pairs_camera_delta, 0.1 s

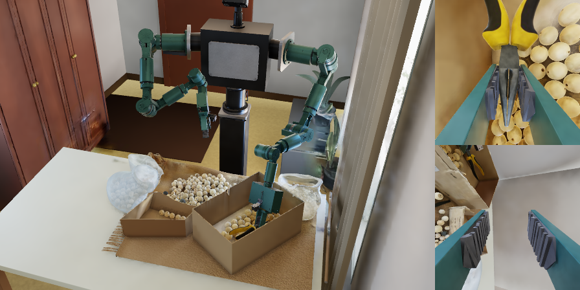R -54 -58 1807, 7 78 -63, -10 -62 -78, 40. L 171 328 1714, -19 98 8, -52 -18 84, 19. Camera 1335, 0 -83 -56

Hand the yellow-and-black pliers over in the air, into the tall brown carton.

R: position x=+2 y=+0 z=+2 rotation rx=+0.1 ry=-0.2 rz=-0.1 grip=-1 | L: position x=-21 y=+10 z=+26 rotation rx=+8.7 ry=-5.1 rz=+1.3 grip=-19
